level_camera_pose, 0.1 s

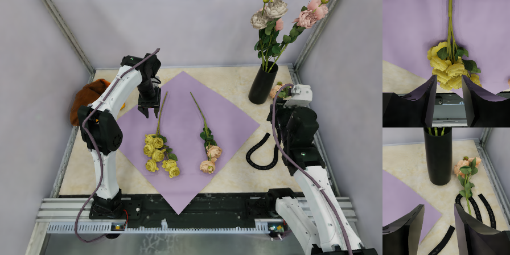R 296 606 425, 12 20 97, 99 0 -12, 40. L -190 716 473, 1 100 4, 100 -1 -2, 35. Camera 851, -3 87 49, 100 3 0
R574652356512520597599500488040 L452679368501600504600499498035

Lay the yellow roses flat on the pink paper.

R574652356512520597599500488042 L450674361499600499600501498036
